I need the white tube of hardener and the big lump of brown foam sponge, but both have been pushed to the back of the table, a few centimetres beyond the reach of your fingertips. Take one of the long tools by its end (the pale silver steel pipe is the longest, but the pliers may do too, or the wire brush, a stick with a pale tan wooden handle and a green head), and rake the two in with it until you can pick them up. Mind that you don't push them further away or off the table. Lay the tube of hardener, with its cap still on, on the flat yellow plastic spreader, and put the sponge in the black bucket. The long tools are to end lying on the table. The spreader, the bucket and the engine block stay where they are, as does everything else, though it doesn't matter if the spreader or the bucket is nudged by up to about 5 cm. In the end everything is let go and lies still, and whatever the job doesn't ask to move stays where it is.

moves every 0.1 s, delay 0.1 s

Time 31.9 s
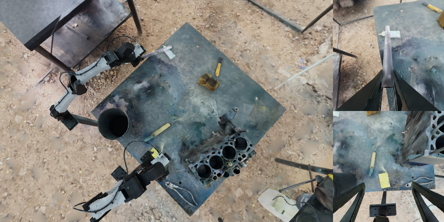C581 R494737226535588533570499429098 L462782387556573538557500418022

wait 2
L499500498
L498500498
L496499495498500502490
L493499493498500504490
L491496490497500505490
L490495488497500505490
L492497489497500504490
L493497488498500504490
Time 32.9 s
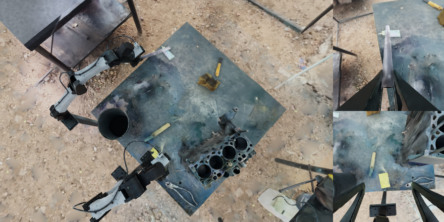C581 R494737226535588533570499429098 L461781386554576537557499418022

L492496486497500504490
L491495486497500505490
L491496487498500504490
L493495488498500503490
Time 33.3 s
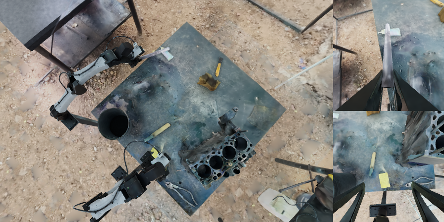C581 R494737226535588533570499429098 L459781384552578535557499418022

L493495487498500504490
L495495488499500503490
L496495489
L497496490
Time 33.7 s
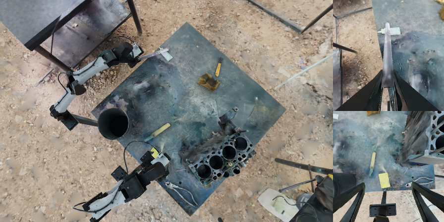C581 R494737226535588533570499429098 L457781383551579534557499418022

L497497490
L498497491
L498497491
L499497492
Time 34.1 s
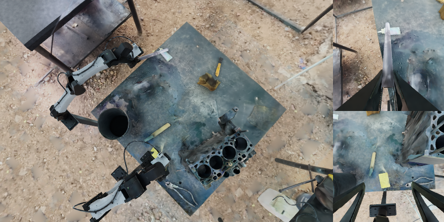C581 R494737226535588533570499429098 L457781383550579534557500418022

L499497494
L499497496
L500498499
L500498500
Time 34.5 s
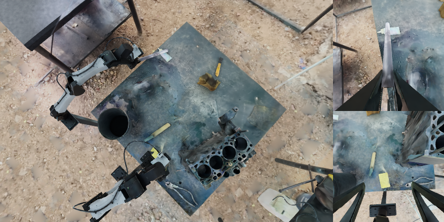C581 R494737226535588533570499429098 L457780381549580534557500418022

L500498500
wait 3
L499499499499500501490
L498499498
L497497497499500502490
L496498496498500502490
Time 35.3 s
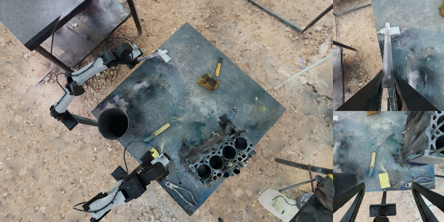C581 R494737226535588533570499429098 L456780380548581533557500418022

L494496492497500503490
L492496491497500503490
L490495487497500504490
L488494484496500505490
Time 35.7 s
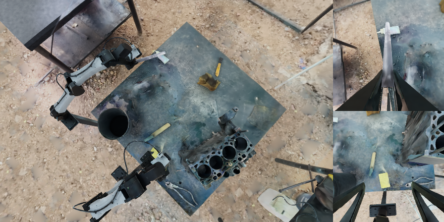C581 R494737226535588533570499429098 L452777377544584530557500418022

L486492479495500506490
L485491477496499506490
L488493479497499504490
L488496480498499503490
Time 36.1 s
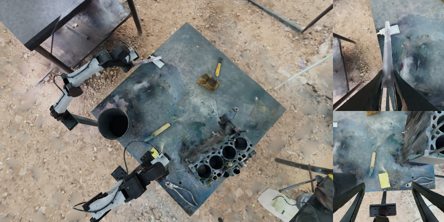C581 R494737226535588533570499429098 L447775369538589525556500417022

L492498488
L494500490
L495501492
L494500490
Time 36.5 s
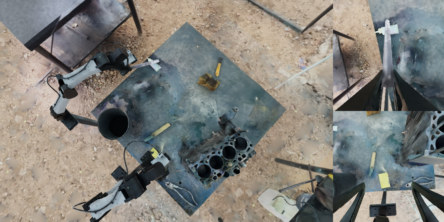C581 R494737226535588533570499429098 L443774364536590524557499418022

L495500492
L498500495500499500490
L498500496
L498500495
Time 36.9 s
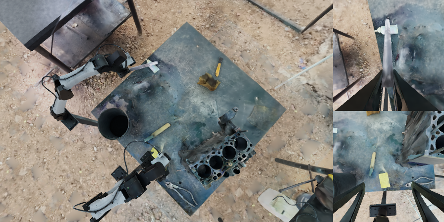C581 R494737226535588533570499429098 L442774361535591523557499418022

L498500495
L499500496501500500490
L500500497
hold
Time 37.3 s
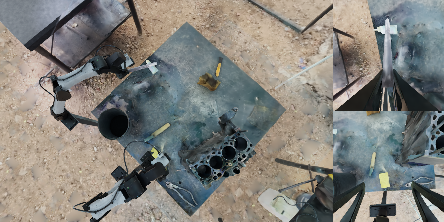C581 R494737226535588533570499429098 L440774359534591523557499418022

hold
L502500501
L502500501
L502500501
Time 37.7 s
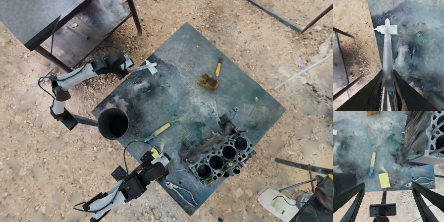C581 R494737226535588533570499429098 L440774359534591523557500418022

L502500501
L502500502
L501499502
L501499502
hold
L501499501
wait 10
L500498500
L498496499501500498490
L495493497503500496490
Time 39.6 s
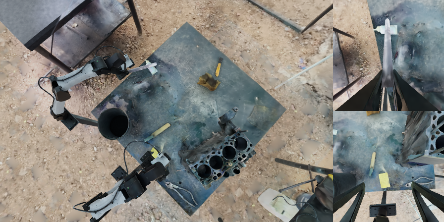C581 R494737226535588533570499429098 L440774359535591524557500418022

L490488495503500495490
L482486498503500496490
L480486504503500495490
L480490508503500496490
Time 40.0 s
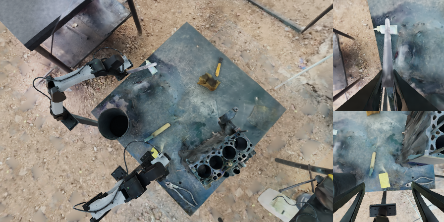C581 R494737226535588533570499429098 L438776358538589525557499418022

L479492511502500498490
L484495510
L490498507501500500490
L492498502500501501490
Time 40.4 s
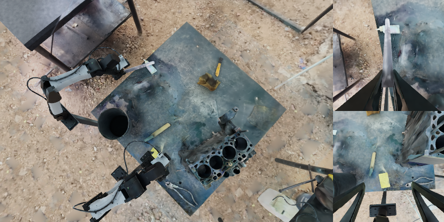C581 R494737226535588533570499429098 L434777360539588527557499418022

L491499500499501502490
L487499498499501503490
L484499495498501503490
L479499492498502504490
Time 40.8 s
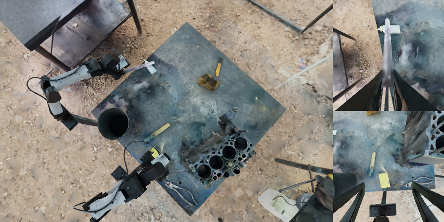C581 R494737226535588533570499429098 L433777359539588526557500418022

L476499489497502504490
L473500486497502504490
L471501484497502503490
L469501480498502503490
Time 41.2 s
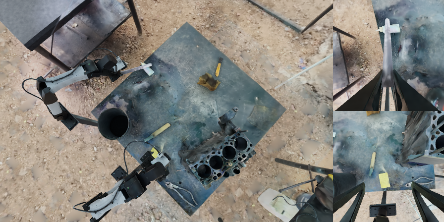C581 R494737226535588533570499429098 L428776356537589525556500417022

L469502478498502503490
L471502475498503503490
L472503473498503503490
L474503471498503503490
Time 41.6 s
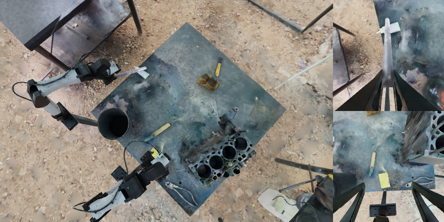C581 R494737226535588533570499429098 L419776350536590524555500417022

L477504470498503503490
L483504477498502503490
L486504481498502503490
L487504483498501503490
